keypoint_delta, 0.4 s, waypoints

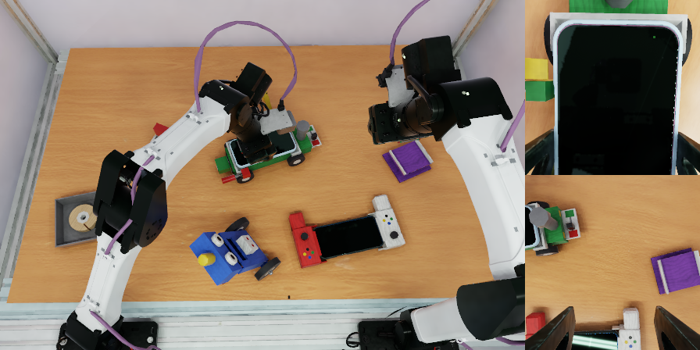R 238 621 374, -7 91 41, 99 0 17, 52. L 6 795 427, 33 93 12, 34 0 -94, 76. Camera 863, 1 92 40, 100 -1 0

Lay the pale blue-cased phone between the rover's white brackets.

R500500500504500500496500499 L501505500495501514504500487
